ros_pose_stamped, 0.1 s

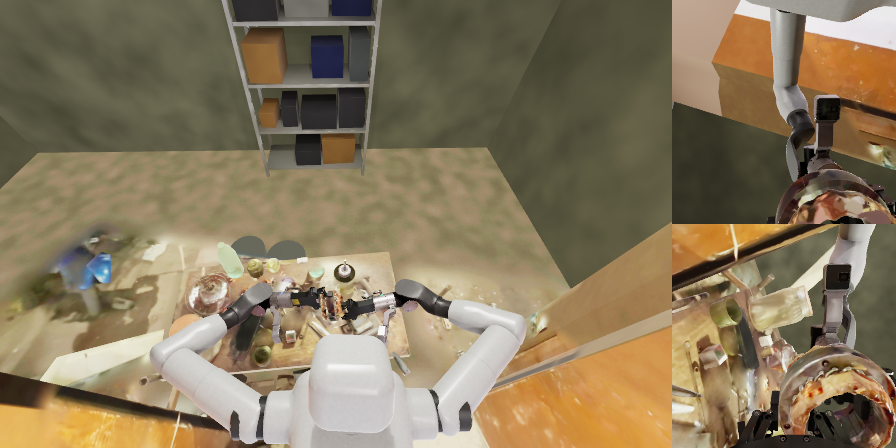R 316 14 219, -14 98 -14, 31 18 93, 23. L 342 41 291, -7 -98 20, -31 -17 -94, 24. Camera -58 31 1198, 62 -2 -78, -3 -100 0
right_pose: {position: {x: 0.3160, y: 0.0143, z: 0.2185}, orientation: {x: -0.076, y: -0.752, z: -0.636, w: 0.155}}
right_gripper: {position: 0.0227}
left_pose: {position: {x: 0.3418, y: 0.0408, z: 0.2911}, orientation: {x: 0.071, y: -0.627, z: 0.762, w: 0.145}}
left_gripper: {position: 0.0239}

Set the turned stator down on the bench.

right_pose: {position: {x: 0.3165, y: 0.0139, z: 0.2183}, orientation: {x: -0.078, y: -0.752, z: -0.636, w: 0.154}}
right_gripper: {position: 0.0000}
left_pose: {position: {x: 0.3411, y: 0.0408, z: 0.2901}, orientation: {x: 0.071, y: -0.627, z: 0.762, w: 0.145}}
left_gripper: {position: 0.0403}
